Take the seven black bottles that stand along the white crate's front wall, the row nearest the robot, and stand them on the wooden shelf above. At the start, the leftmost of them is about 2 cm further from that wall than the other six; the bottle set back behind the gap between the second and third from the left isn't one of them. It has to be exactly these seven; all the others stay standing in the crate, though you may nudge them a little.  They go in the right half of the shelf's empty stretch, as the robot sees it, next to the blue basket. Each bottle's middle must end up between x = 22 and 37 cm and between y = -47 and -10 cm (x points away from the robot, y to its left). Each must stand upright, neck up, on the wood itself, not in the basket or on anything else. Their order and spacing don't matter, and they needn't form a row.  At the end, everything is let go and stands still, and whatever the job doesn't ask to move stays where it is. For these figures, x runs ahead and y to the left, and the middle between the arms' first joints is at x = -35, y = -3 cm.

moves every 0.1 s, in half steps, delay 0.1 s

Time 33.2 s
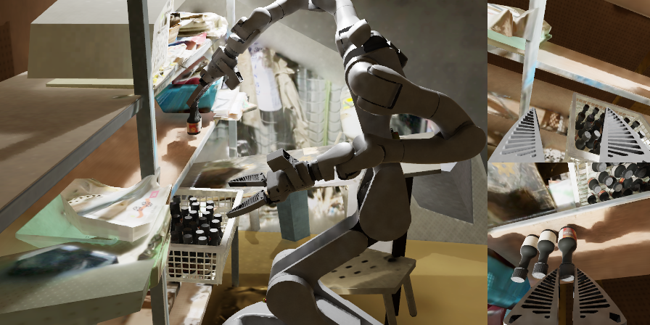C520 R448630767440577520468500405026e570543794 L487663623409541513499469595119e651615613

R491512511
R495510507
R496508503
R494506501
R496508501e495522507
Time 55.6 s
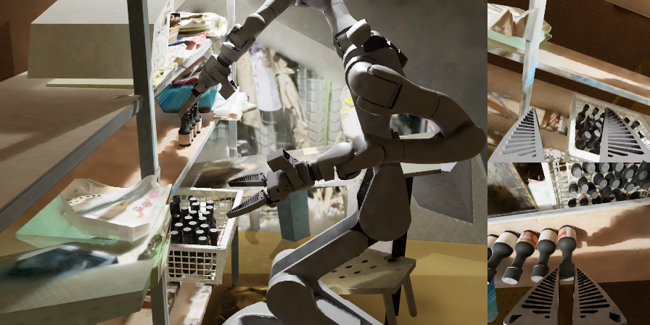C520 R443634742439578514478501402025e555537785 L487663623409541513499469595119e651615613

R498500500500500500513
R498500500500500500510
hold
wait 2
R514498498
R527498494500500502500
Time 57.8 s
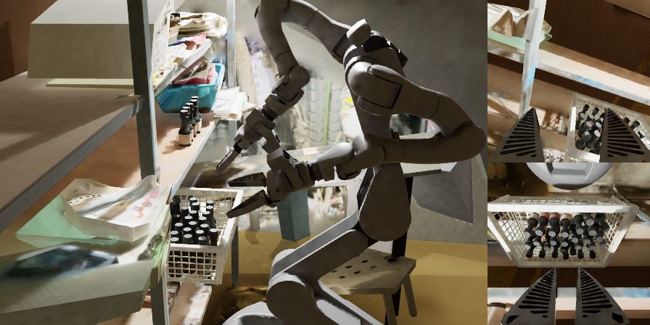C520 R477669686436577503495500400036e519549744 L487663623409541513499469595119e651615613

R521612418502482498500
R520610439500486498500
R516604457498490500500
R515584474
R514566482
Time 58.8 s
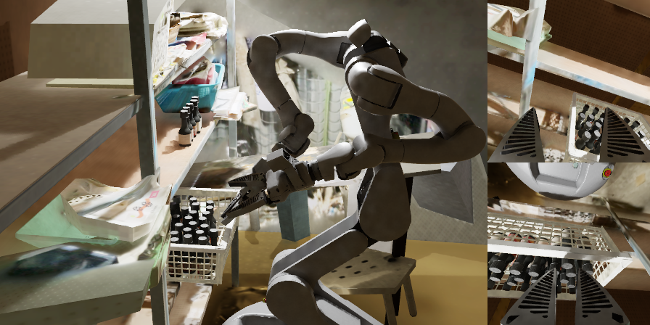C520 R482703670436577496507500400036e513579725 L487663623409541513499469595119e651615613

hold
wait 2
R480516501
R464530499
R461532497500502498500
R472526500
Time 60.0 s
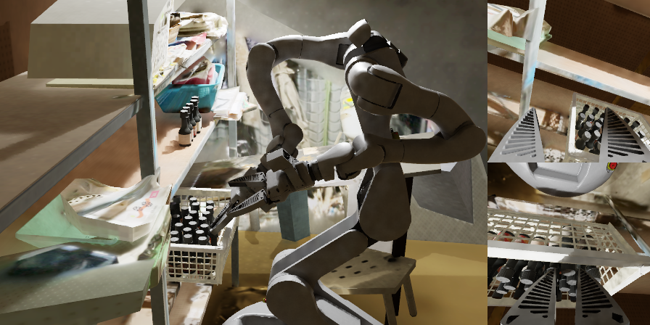C520 R473712671437577497506501400036e513587730 L487663623409541513499469595119e651615613

R495510497
R495510497500498500494
R495510497500498500494
R495510495e503520510
R497506494500500500485e503518510
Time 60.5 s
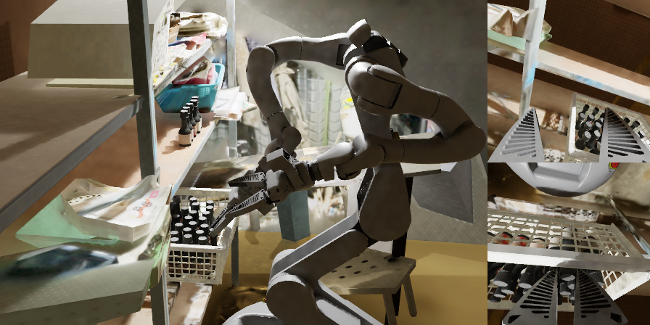C520 R472714671437577497506501400030e514589730 L487663623409541513499469595119e651615613

R500504500500502500484
R502502500500500500488
R502500500500500500490
R502500500500500500490
R502500500500500500490
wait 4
R500486500
R500472500
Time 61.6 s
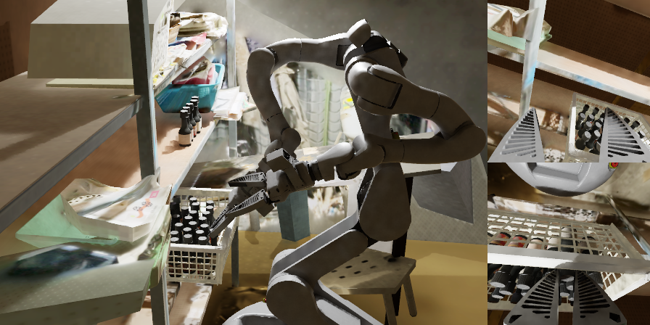C520 R472714670437577497506501400025e514590731 L487663623409541513499469595119e651615613

R494442499
R492420501
R490400503
R491388505
R489382510
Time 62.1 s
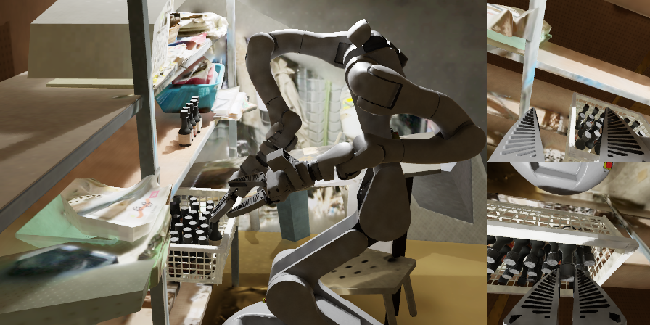C520 R473698669437578496507501400025e513577734 L487663623409541513499469595119e651615613

R488380516
R486382528e521390537
R485386538500504502490e530390542
R482386545498508502490
R481392553498510502490
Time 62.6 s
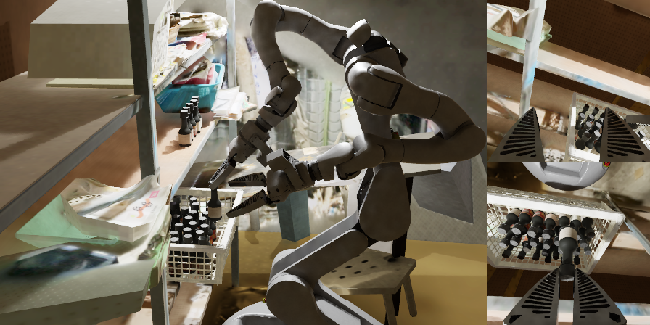C520 R472671675438578498505501400025e518554743 L487663623409541513499469595119e651615613

R481398565498514502490
R482402573498516502490e559422561
R482404575498516502490e567424560
R479402571501514504490
R480404573500514502490
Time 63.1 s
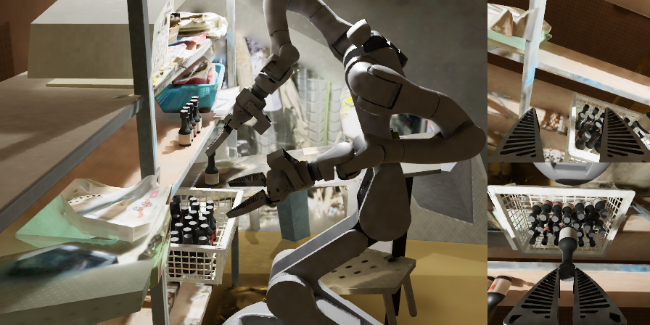C520 R469649693438578505493501400025e530537759 L487663623409541513499469595119e651615613

R480406575498512502490
R466414577496510503490
R455426583498510502490e578474554
R445448568498506502490e555484535
R440464550
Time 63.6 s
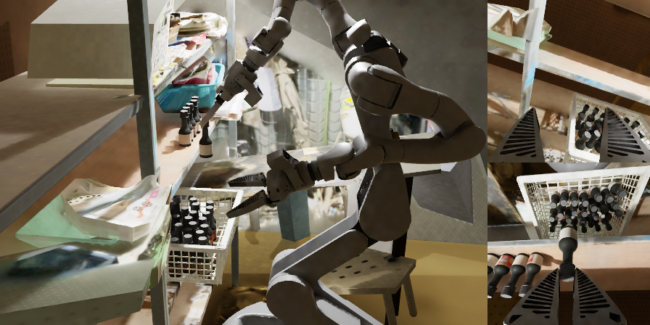C520 R462632712439578511484501401025e547531774 L487663623409541513499469595119e651615613

R440478547
R439488545
R441492538
R450498533
R459500526
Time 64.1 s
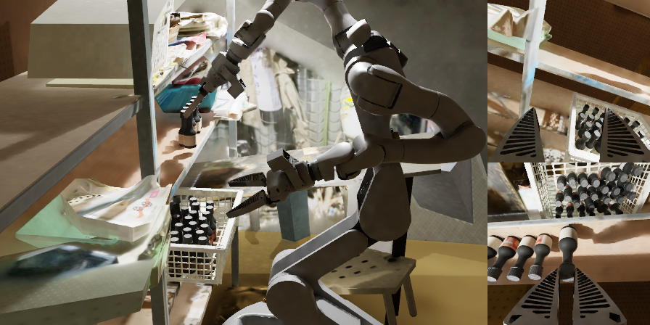C520 R449629724438578511484501401025e551532779 L487663623409541513499469595119e651615613

R468504520
R476508515
R481510511
R483508508
R487506506
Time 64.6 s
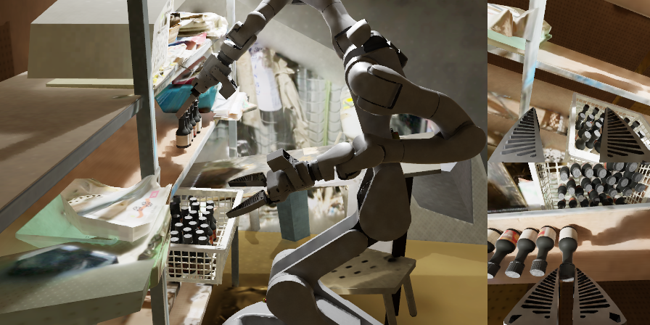C520 R442631728438578511484501401025e550535780 L487663623409541513499469595119e651615613

R492506503
R494508501e495514505
R496510499e493514505
R496510499
R496506499
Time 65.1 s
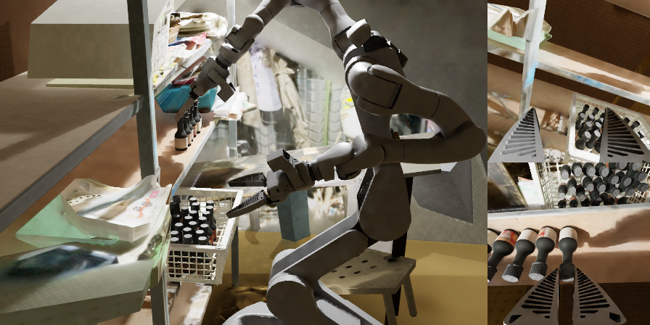C520 R441634729438578511484501401025e549537780 L487663623409541513499469595119e651615613

hold
hold
hold
hold
R500500498500500500514
R500500498500500500513
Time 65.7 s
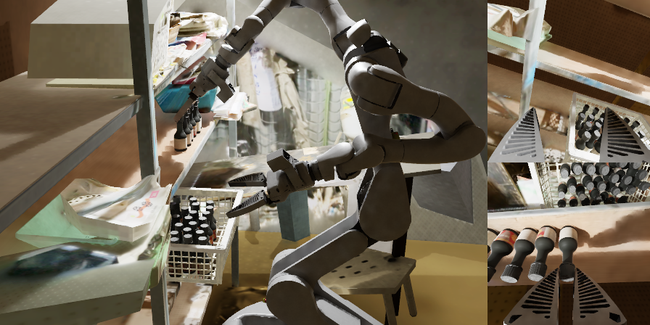C520 R441634729438577511484501401026e548537780 L487663623409541513499469595119e651615613

R500500498500500500510
hold
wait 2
R514498496
R527496494
R551494491
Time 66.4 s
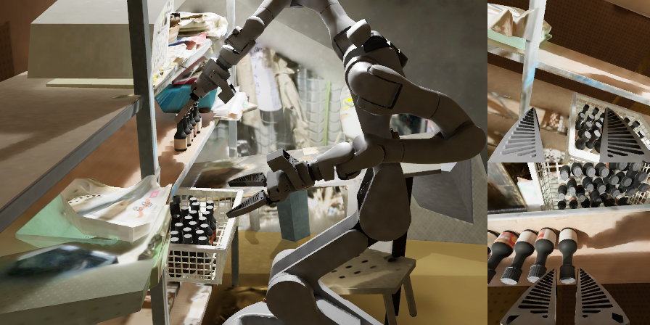C520 R442634728438577511484501401036e549537781 L487663623409541513499469595119e651615613

R569492491
R595498473
R611502459
R591530429e468494474
R562552405e416496433
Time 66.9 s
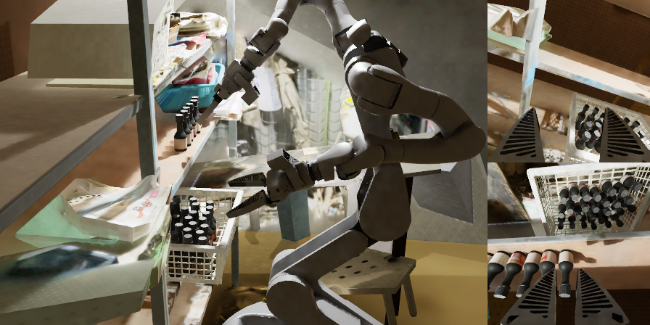C520 R463634721437577511484501401036e552535781 L487663623409541513499469595119e651615613

R540582396
R526592396501496496500
R518596393501490496500
R514594391502486498500e417538380
R511590388500480500500e434538384
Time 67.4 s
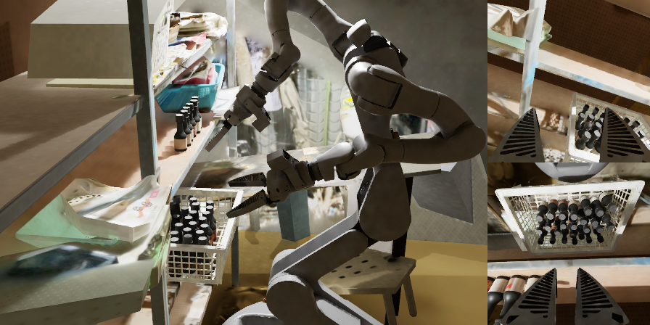C520 R470652695437577508487500401036e529540759 L487663623409541513499469595119e651615613

R511588386500474500500
R509590390502474498500
R510592392502474498500
R511604404500476500500
R513616418500478500500
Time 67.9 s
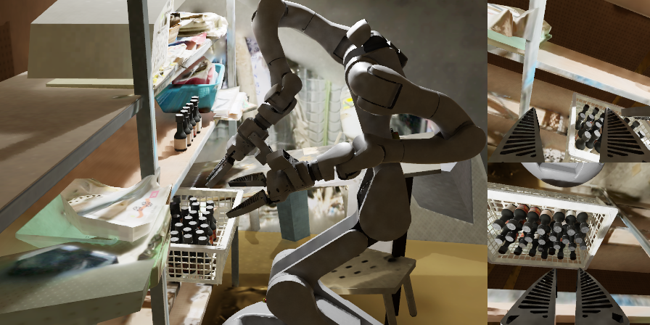C520 R471673668436577496507500400036e517553735 L487663623409541513499469595119e651615613

R512614440500484498500
R512604458500490498500
R509584477
R510568485e495578497
R505546491e497562510
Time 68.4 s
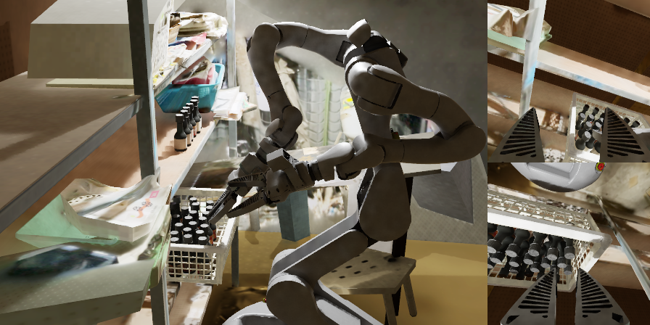C520 R472697657437577490517501401036e513571724 L487663623409541513499469595119e651615613

R506536503
R502516502
R498506500
hold
hold
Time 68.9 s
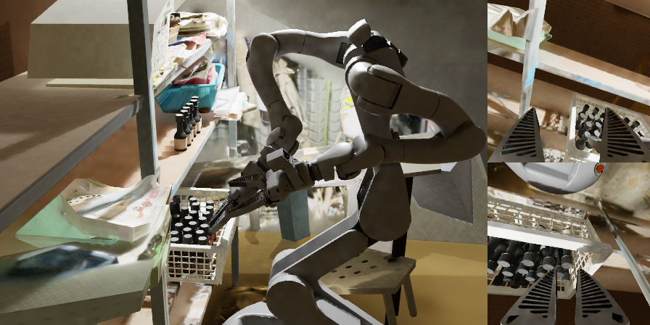C520 R473702657438577490517500401036e513579725 L487663623409541513499469595119e651615613

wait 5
R482516498
R467530496
R465534497
R475528497e502540518
R484526498e503540520
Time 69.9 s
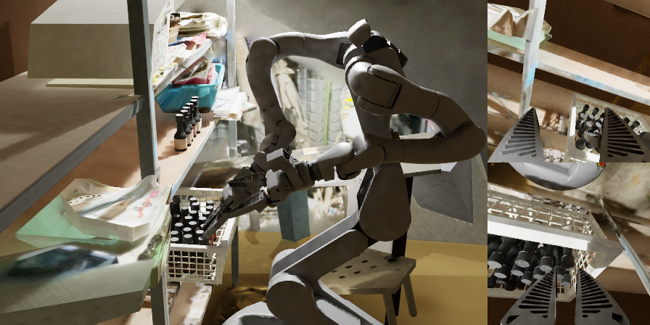C520 R467707656437577489517500402036e513583725 L487663623409541513499469595119e651615613

R490526503
R492520501
R494516499
R495512497e504526512
R496510499e504526516
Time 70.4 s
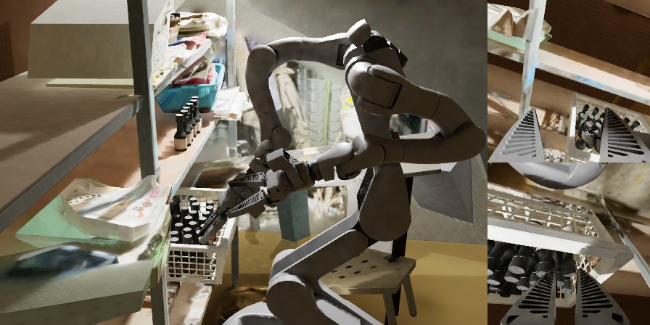C520 R464712656437577489517500401036e514589727 L487663623409541513499469595119e651615613

R497512505500502500494
R494512501500502500494
R496510499
R498506500500500500485
R502504500500500500484e501510508
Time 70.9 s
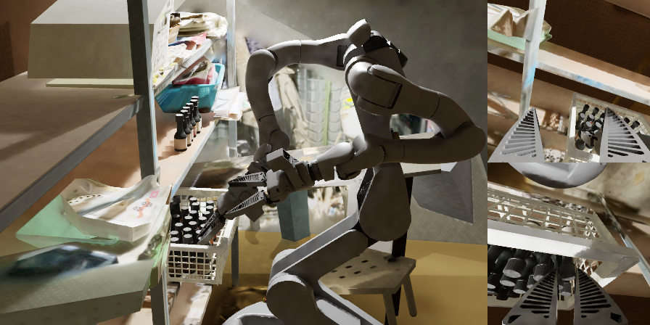C520 R463714656437577490517501401029e514593729 L487663623409541513499469595119e651615613

R500502500500500500488e501508508
R502502502500500498489
R502502502500500498490
R502502502500500498490
hold
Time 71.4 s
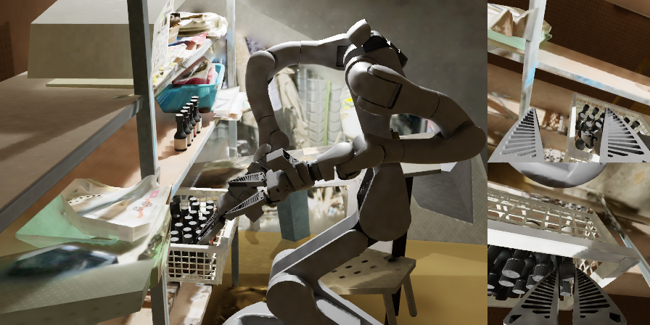C520 R463714655437577489517500401026e514594730 L487663623409541513499469595119e651615613

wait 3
R502486502
R502472502
R498442502
R497422505
R494400503
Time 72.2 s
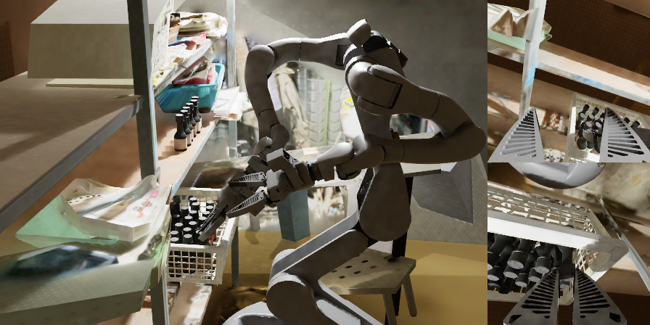C520 R464708655438578489518500402026e514588732 L487663623409541513499469595119e651615613

R495388505
R493382511
R492382517
R492384529502504502490
R493386541502508502490
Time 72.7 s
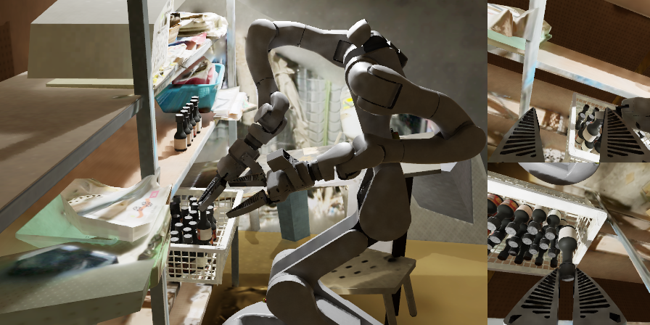C520 R464681656438578489517500402026e514569738 L487663623409541513499469595119e651615613

R495392553500510502490
R494396561500514502490e530406544
R496402573500516500490e538404541
R493398570498516502490
R496402573498518502490
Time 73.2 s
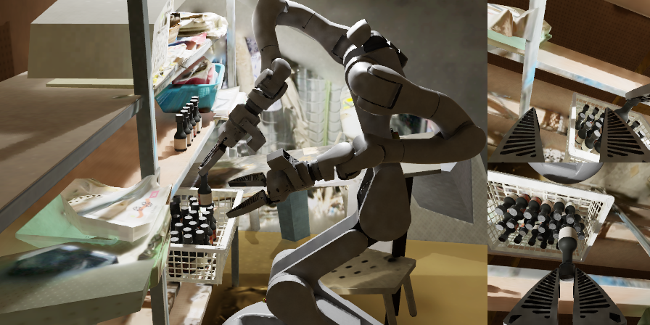C520 R464658671438578496507501400026e520550748 L487663623409541513499469595119e651615613

R498406577498520502490
R497408579500518502490e561426548
R495410579500516502490e571422547
R477412582499512504490
R465422583498510502490
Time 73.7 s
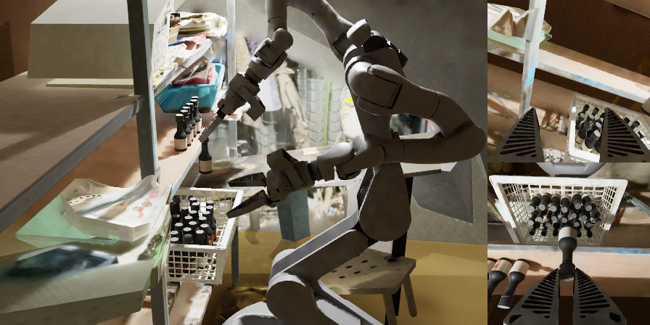C520 R464637690437578506493501400026e532535761 L487663623409541513499469595119e651615613

R455450571498506500490
R447472558e537488533
R444484550e527492523
R439482545
R443490540
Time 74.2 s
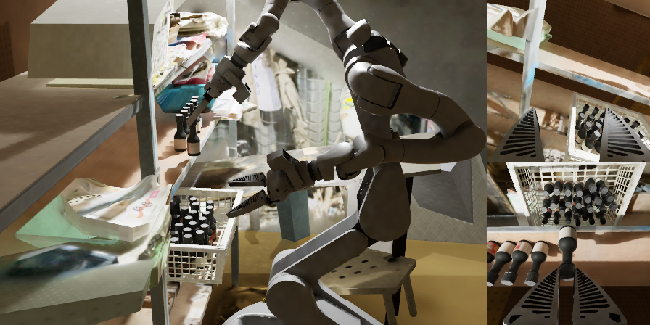C520 R452629706438578507490501401026e543532771 L487663623409541513499469595119e651615613

R452498535
R461502527
R470506520
R478510515
R484512512
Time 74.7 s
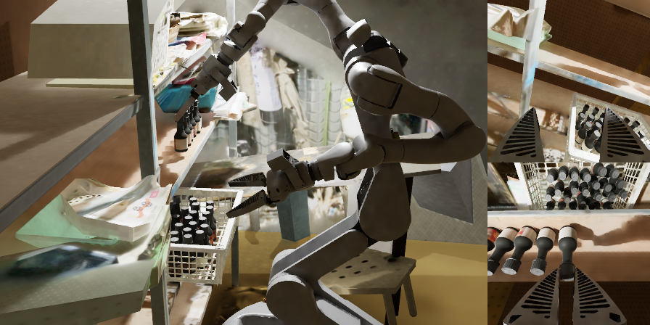C520 R442629714437578507490501401026e543535774 L487663623409541513499469595119e651615613

R485508508
R489506506
R492508503
R498510500
R498512500
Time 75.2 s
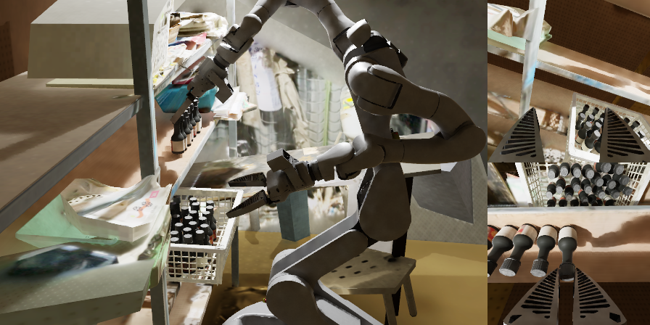C520 R439632716437578507490501401026e542536775 L487663623409541513499469595119e651615613

R498512498
R500510498
R499504496
hold
hold
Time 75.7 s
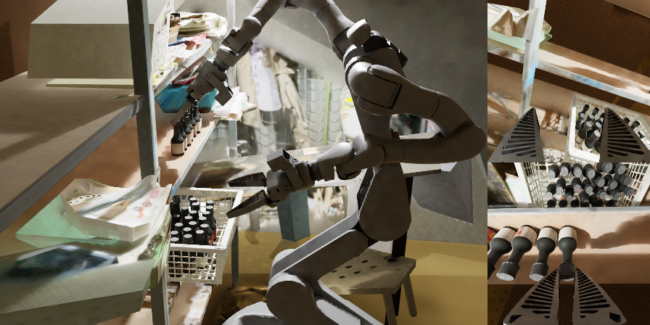C520 R439634716437578507489501401026e542537775 L487663623409541513499469595119e651615613

hold
R500500498500500500514
R502500498500500500513
R502500498500500500509
hold
hold
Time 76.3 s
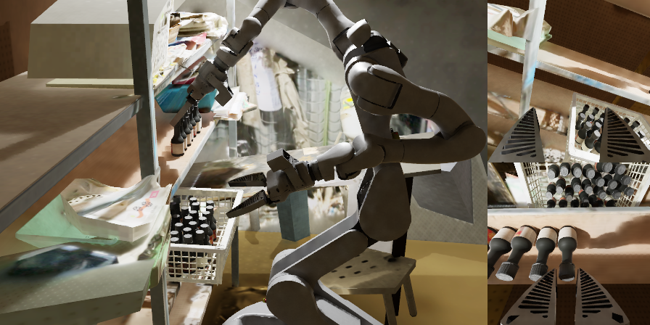C520 R439634716437578507490501401036e542537775 L487663623409541513499469595119e651615613

hold
R514498498
R528496496498502502500
R552492495
R570490495
R586490494500500500536
R594488493500500500536
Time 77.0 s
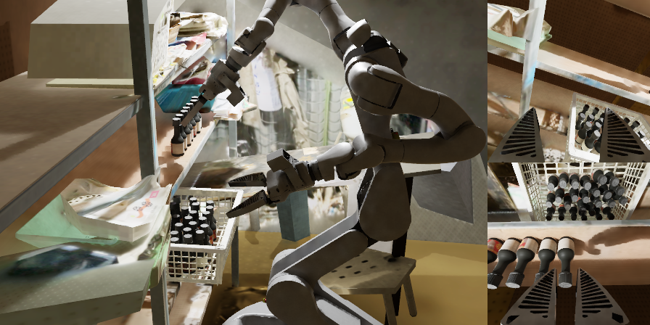C520 R451633714437577507490500401044e545535777 L487663623409541513499469595119e651615613

R584488493500502500520
R568488493
R544490496
R528492500
R512494500
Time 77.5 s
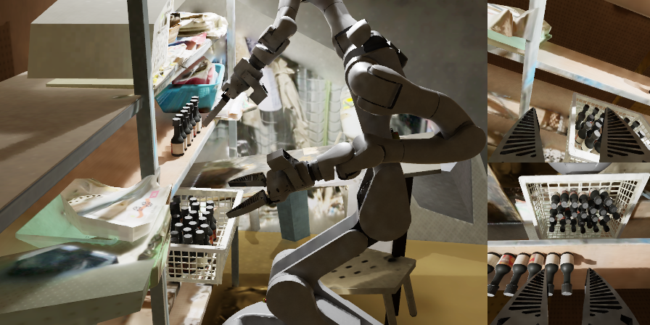C520 R468631712437577507489500401070e551532779 L487663623409541513499469595119e651615613

R504496501e507486495
Re505488495
hold
hold
hold
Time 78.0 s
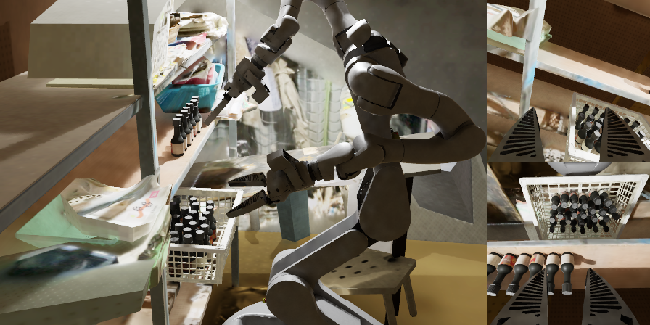C520 R469631712437577507489500401070e552531779 L487663623409541513499469595119e651615613

hold
hold
hold
hold
hold
